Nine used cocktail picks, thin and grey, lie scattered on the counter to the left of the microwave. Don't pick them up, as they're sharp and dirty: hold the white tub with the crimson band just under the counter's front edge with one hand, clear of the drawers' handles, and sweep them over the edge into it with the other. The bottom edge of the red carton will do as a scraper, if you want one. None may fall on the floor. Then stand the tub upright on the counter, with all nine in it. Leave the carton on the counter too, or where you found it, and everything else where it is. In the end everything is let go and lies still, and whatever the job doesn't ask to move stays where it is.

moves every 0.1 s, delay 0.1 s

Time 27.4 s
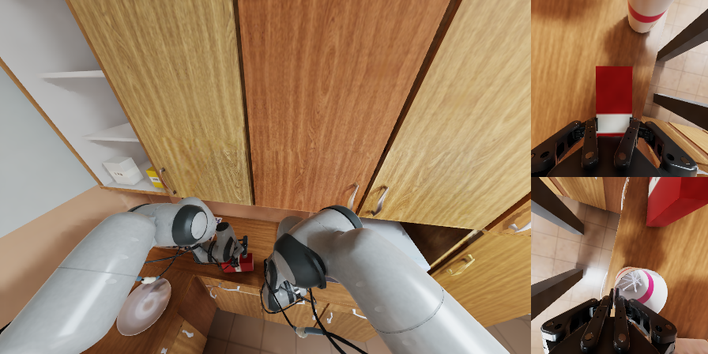C534 R517741343501599512495488599008e528575301 L451743372510599500504500400055e430579318

R500502502
R500502502
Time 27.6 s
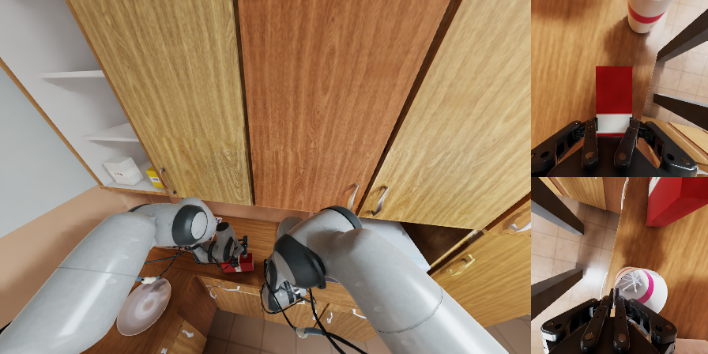C534 R517742343501599512495488599008e528576301 L451743372511599500504500400055e430579318

R500501501
R500502501
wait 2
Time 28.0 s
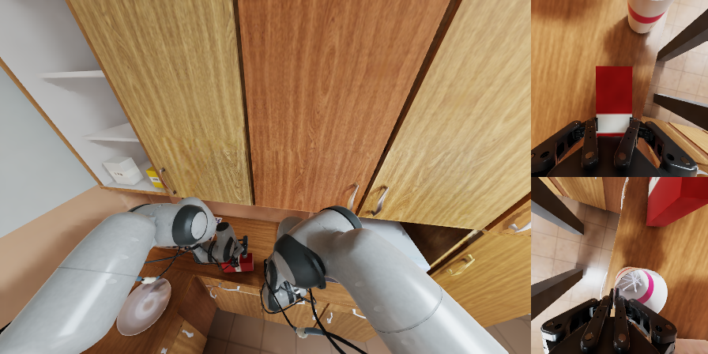C534 R517742343501599512495488599008e528576301 L451743372511599500504500400055e430579318

hold
hold
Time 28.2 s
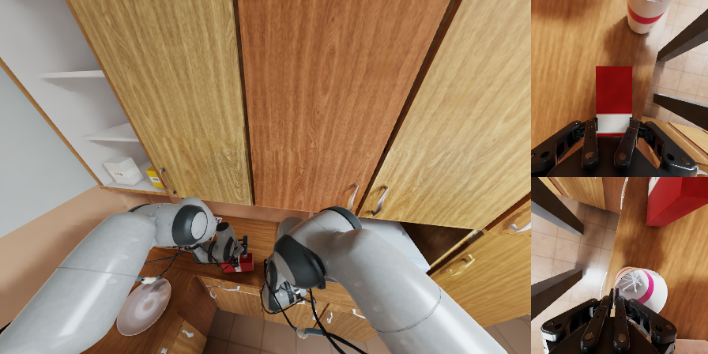C534 R517742343501599512496488599008e528576301 L451743372511599500504500400055e430579318

hold
R500500500500501500523 L499501500500500500530
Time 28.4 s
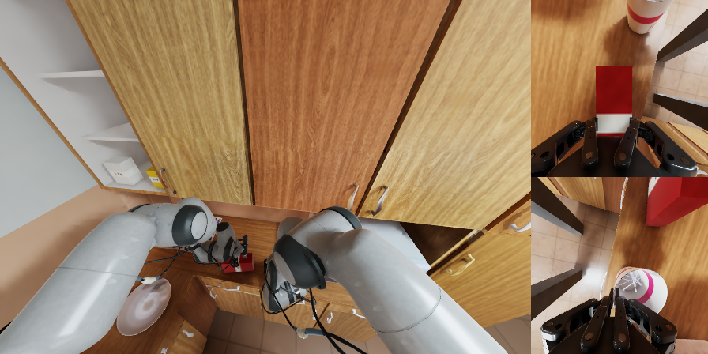C534 R517742343501599512496488599008e528576301 L451743372511599500504500400055e430579318

R500500500500501500523 L499501500500500500530
R500500500500500500522 L499501500500500500530
